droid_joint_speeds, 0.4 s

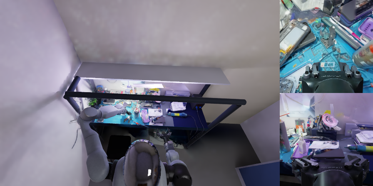R joints -106 73 31 127 12 -14 -1, 416 -219 109, 95 14 -29, 15 -99 0, 102. L joints -28 -56 105 -77 -110 24 -2, 628 146 11, 38 -27 -89, -57 -82 0, 57. Camera -64 15 1239, 64 1 -77, 4 -100 2

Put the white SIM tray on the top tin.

[0.00, 0.00, 0.00, 0.00, 0.00, 0.00, 0.00, 0.00, 0.00, 0.02, 0.00, -0.01, 0.02, -0.02, 0.01, 0.66]
